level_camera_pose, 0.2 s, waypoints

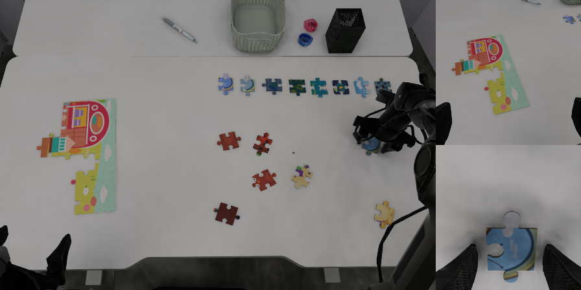R 417 850 407, 1 100 1, 90 0 -44, 54. L -294 618 115, 9 53 84, 99 2 -12, 100. Camera 863, 2 91 42, 100 -2 0
R604713352501600501590500456054 L426654279509553584599502488100

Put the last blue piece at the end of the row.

R604713352500600501590500456054 L427654279509553584599502488100
